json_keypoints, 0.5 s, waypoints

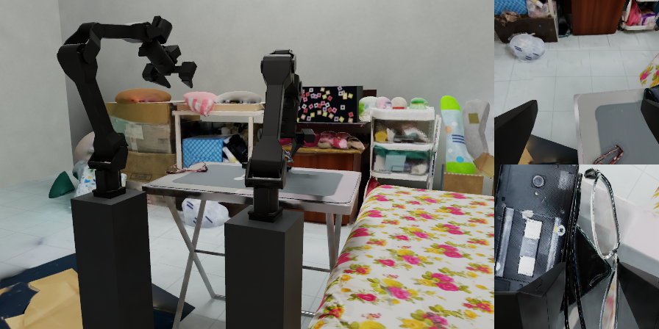R 460 -117 58, 25 17 -95, 51 -86 -2, 40. L 354 228 293, 78 -1 -62, -1 -100 1, 86. Camera -792 -541 294, 89 40 -20, 41 -91 0
{"right": {"points": [429.7, -137.7, 172.3, 444.5, -91.0, 58.7, 475.1, -142.6, 57.4]}, "left": {"points": [260.5, 228.8, 367.7, 353.9, 174.6, 293.4, 354.7, 280.4, 292.5]}}

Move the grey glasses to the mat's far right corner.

{"right": {"points": [395.1, -316.5, 159.5, 431.0, -286.4, 45.7, 431.9, -341.2, 44.6]}, "left": {"points": [260.6, 228.8, 367.8, 354.0, 174.4, 293.5, 354.8, 280.4, 292.6]}}
